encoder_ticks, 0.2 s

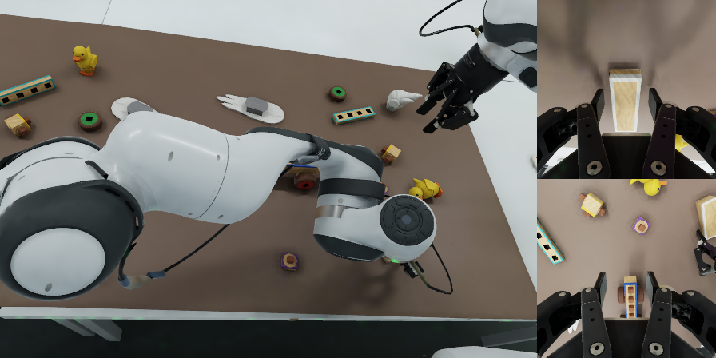R joints -6 -14 1 -124 12 109 81, 481 -403 231, -1 18 -98, -100 0 1, 47. L joints -48 57 -39 -76 58 144 140, 282 -396 21, 23 -44 -87, 89 45 1, 53. Camera 8 11 714, 52 -15 -84, -2 -99 16
1975,1892,2054,633,2182,3293,2965,47,1506,2691,1599,1189,2713,3684,3646,53

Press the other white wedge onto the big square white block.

1975,1892,2054,633,2182,3293,2965,47,1507,2696,1598,1193,2715,3689,3651,12
